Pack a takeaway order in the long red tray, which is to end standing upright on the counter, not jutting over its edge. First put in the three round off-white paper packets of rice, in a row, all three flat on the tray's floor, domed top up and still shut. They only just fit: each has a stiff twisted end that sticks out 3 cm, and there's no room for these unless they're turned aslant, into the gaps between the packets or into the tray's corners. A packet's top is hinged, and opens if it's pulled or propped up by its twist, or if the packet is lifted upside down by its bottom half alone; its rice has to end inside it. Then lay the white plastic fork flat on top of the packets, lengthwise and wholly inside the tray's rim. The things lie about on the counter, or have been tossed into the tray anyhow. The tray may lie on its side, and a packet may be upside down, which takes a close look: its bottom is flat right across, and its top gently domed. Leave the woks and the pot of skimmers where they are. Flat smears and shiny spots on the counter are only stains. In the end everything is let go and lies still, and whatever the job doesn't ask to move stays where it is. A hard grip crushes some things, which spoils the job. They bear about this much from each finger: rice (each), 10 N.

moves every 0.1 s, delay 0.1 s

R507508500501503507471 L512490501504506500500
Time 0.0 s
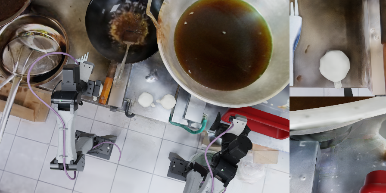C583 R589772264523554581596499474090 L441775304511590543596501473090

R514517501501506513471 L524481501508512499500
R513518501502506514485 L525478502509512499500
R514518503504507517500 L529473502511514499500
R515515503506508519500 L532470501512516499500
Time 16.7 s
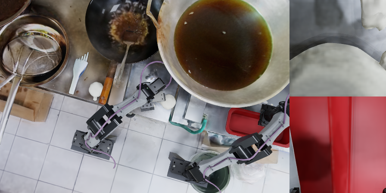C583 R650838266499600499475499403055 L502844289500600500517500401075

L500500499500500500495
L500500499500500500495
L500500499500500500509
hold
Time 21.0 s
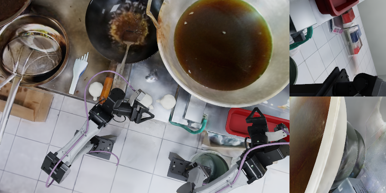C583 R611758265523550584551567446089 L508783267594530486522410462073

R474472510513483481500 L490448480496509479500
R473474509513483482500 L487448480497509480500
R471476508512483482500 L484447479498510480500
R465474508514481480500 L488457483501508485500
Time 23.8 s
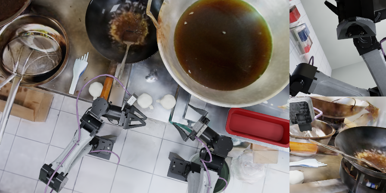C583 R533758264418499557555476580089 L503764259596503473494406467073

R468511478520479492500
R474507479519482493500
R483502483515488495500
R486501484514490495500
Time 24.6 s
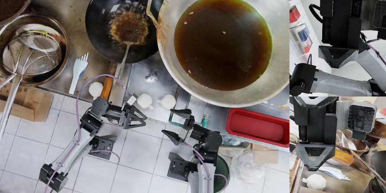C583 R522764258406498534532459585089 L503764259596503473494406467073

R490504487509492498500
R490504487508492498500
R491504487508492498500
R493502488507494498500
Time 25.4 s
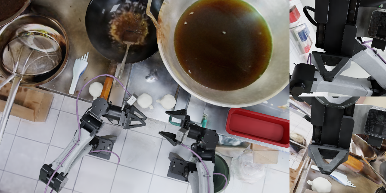C583 R519765257404497528526453584089 L503764259596503473494406467073

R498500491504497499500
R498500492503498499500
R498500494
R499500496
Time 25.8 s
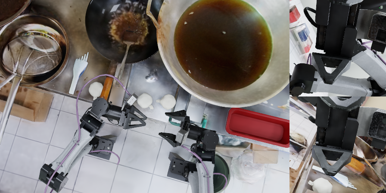C583 R518765255403497526524450583089 L503764259596503473494406467073

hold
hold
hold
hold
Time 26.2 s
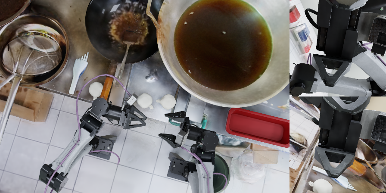C583 R518765254403498525523449583089 L503764259596503473494406467073

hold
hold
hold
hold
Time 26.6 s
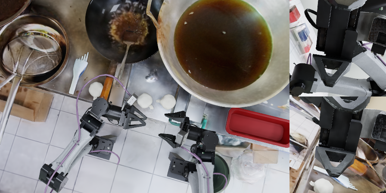C583 R518765254403498525523450583089 L503764259596503473494406467073

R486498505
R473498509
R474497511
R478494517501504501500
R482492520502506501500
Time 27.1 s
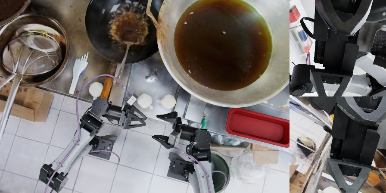C583 R510767254402498521519452586089 L503764259596503473494406467073

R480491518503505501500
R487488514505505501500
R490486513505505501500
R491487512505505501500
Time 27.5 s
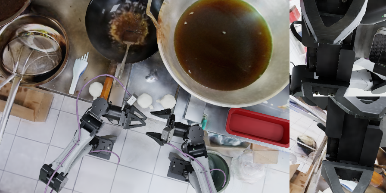C583 R504768256403499522520454586089 L503764259596503473494406467073

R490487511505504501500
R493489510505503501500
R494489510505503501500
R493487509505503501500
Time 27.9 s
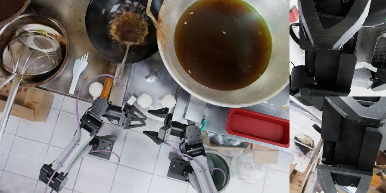C583 R501768258403500523521454586089 L503764259596503473494406467073

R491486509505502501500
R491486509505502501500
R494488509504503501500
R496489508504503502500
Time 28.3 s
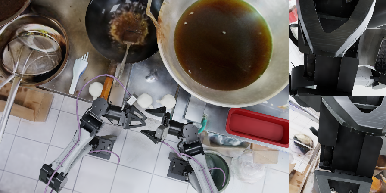C583 R499767258403500523520453586089 L503764259596503473494406467073

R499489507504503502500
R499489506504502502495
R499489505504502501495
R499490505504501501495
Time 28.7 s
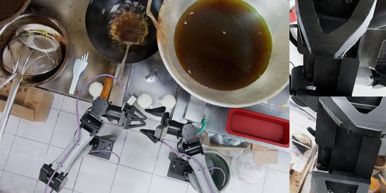C583 R498767259403500524522452585085 L503764259596503473494406467073

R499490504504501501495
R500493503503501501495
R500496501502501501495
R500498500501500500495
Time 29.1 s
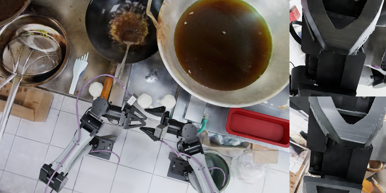C583 R498765260403498525523450584078 L503764259596503473494406467073

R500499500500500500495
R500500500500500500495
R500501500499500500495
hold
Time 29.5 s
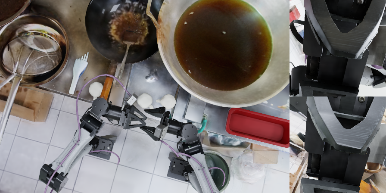C583 R498764260403498525523450583071 L503764259596503473494406467073

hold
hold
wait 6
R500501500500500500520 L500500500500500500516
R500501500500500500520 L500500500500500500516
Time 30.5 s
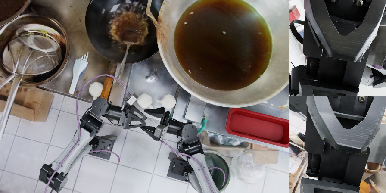C583 R498764260403498525523450583079 L503764259596503473494406467080

R500501500500500500511 L500500500500500500509
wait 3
R502501499 L497500501
R505501499 L495500501
R508501498 L492500502
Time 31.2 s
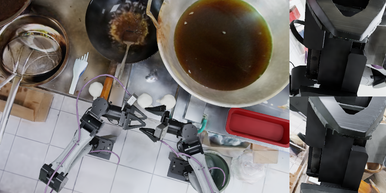C583 R498764260403498525523450583089 L502765260596504474495406467088

R511501496 L489499501
R513501494 L487499500
R515502491 L485498498
R516502490 L484498498
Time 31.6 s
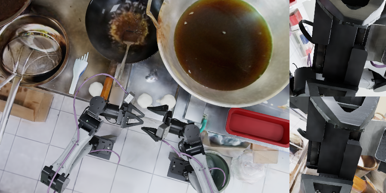C583 R501764261404497527525449582089 L500765261597504476496406467088

R517504490498497500500 L483497498
R520504488497497500500 L495507505503500504495
R524505487497496500500 L508517511504497508495
R525504486497496500500 L516526515505495510500
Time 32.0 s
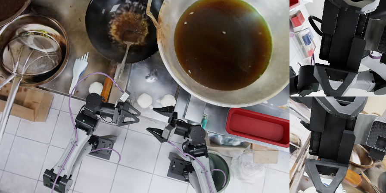C583 R508764260404496529526448581089 L497765264597506477498407465084

R529505483497495500500 L520538518507493515500
R532505480498495500500 L520541520511491518500
R522503482498495500500 L514527515511493514500
R509501484499494499500 L510528513513495515500
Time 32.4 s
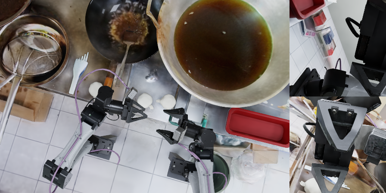C583 R519765258405496531528449581089 L504776269596522484514409460084

R499501487499494499500 L509530512514497517500
R499502491498496500500 L510533512516499520500
R500501494499497500500 L508535511517501521500
R500501495 L504533511519502521500
